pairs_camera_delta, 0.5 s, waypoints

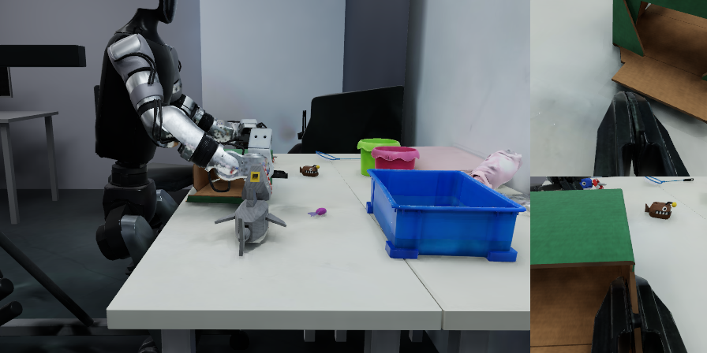R 2 -16 1111, 15 1 99, 99 4 -15, 2. L -32 -43 1323, 32 53 -78, -94 6 -34, 0. Camera 272, 0 -98 -20

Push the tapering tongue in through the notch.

R: position x=+0 y=-10 z=-2 rotation rx=+0.1 ry=+0.0 rz=-0.4 grip=-2 | L: position x=+1 y=+26 z=+2 rotation rx=-2.2 ry=+1.6 rz=-0.5
